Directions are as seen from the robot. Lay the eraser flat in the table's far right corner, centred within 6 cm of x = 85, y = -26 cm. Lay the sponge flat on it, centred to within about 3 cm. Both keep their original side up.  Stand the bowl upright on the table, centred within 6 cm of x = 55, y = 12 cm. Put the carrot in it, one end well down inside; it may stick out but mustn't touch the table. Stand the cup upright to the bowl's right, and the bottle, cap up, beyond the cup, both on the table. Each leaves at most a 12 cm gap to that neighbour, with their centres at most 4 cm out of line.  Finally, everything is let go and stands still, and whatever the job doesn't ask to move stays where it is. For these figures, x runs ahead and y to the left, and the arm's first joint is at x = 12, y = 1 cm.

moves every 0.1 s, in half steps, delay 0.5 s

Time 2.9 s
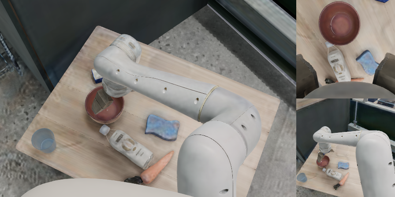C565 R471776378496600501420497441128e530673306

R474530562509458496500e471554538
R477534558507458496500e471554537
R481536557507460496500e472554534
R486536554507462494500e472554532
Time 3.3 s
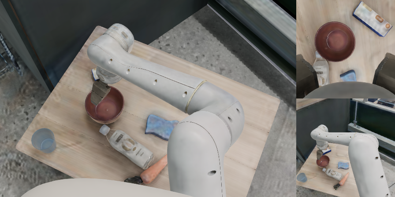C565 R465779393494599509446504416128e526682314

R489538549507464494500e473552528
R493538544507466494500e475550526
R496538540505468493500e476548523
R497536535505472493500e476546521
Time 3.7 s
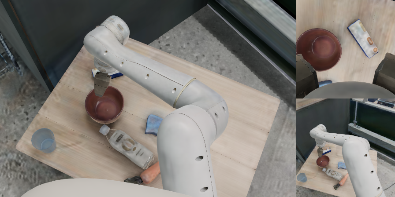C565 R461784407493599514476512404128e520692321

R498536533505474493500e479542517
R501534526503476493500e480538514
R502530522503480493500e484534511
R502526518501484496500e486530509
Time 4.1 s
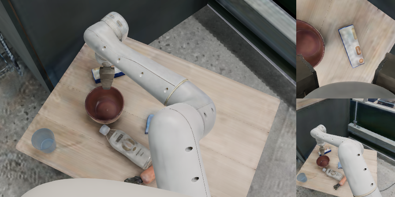C565 R460790418494598519504519402128e516702327

R502522512500488498500e489524508
R502518508502492498500e491516506
R501512506e495510503
R498504502e495506503
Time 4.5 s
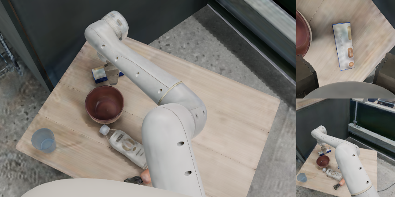C565 R460796425495598521524522405128e512710330

hold
hold
hold
hold
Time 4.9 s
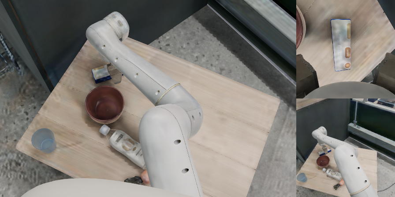C565 R461799428496598522532522408128e510714331

R498514500500498498460
R498524500500498498460
R498528498498500500462
R502524502500500500481
R502522502500500500492
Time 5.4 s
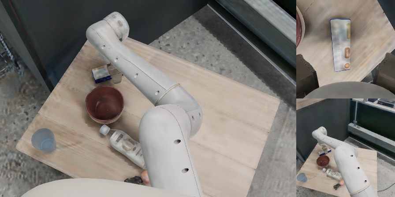C565 R461799428496597522532522408128e510715331

R502520500
R502518500
R502514502
R502514502
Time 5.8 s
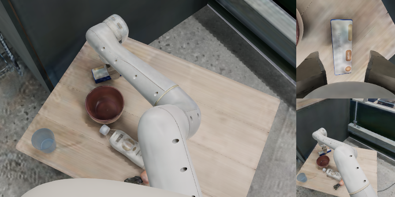C565 R460803428496598521533521408081e509717332

R502514502
R502512502
R502512502
R503510504
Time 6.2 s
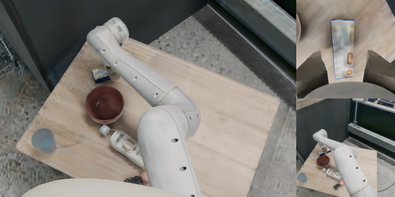C565 R460807428496598521533521408076e509718332

R502510502
R502508502
R502508502
R502510500
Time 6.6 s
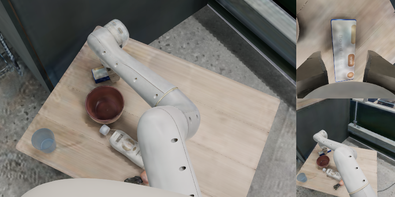C565 R460809428496598521533521408076e509720332

R502510502
R502510502
R502510502
R500508502
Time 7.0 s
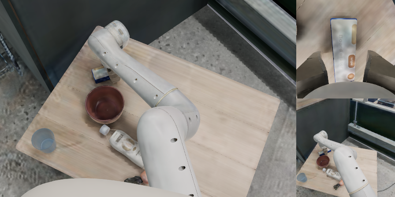C565 R461811428496598521533521408076e509721333

R500508502
R500508502
R502504502
hold
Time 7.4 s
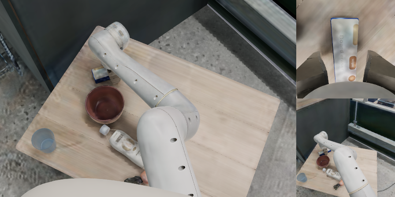C565 R461813428496598521533521408076e509722333

hold
hold
R500500502500498500460
R500500500500498500460
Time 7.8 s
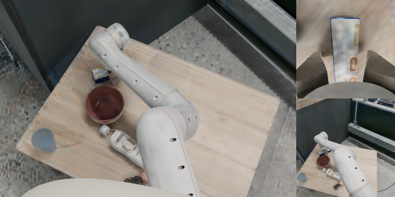C565 R461814428496598521533521408076e509722333

R500502500500500500460
R500502498500500500460
R500502498500500500460
R500500498500500500460
R500500498500500500460
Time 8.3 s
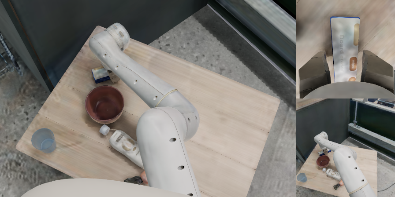C565 R461814428496598521534521408053e509723333

R500490498
R500478498
R502468500
R500470500
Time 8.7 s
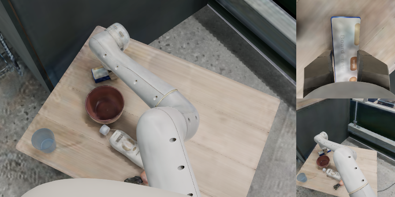C565 R461814428496598521534522408041e509722333

R500484500
R500494500
hold
hold
R529496500500506500490e518494496
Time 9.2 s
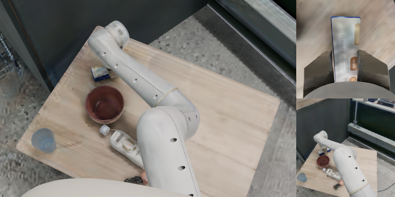C565 R461810428496598521534521408041e509721333

R605492503500524500490e562480483
R708488501502546500490e619464464
R803484484502564500490e665450438
R711488484502542500490e613466453
R736488458502548498490e620462435
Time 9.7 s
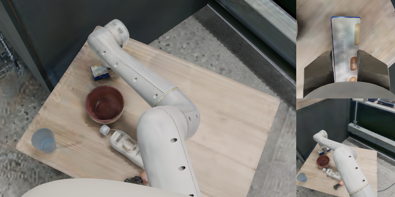C565 R461809428496598521533521408041e511719332

R794496412500568502490e648448405
R745492432500550498490e615462422
R733492410499550496490e603464414
R732500374498560500490e604458397
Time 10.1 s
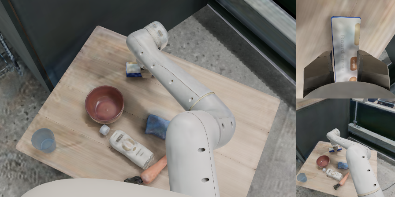C565 R500808427503597522503522403041e531713325

R692498402500542498490e579470419
R641494419500532500490e556474434
R589500435500526502490e537482452
R572498455500516498490e526488466
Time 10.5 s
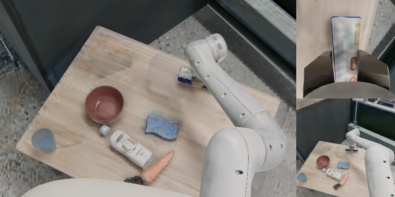C565 R547807413510597520467522408041e554705310

R520498486
hold
hold
hold
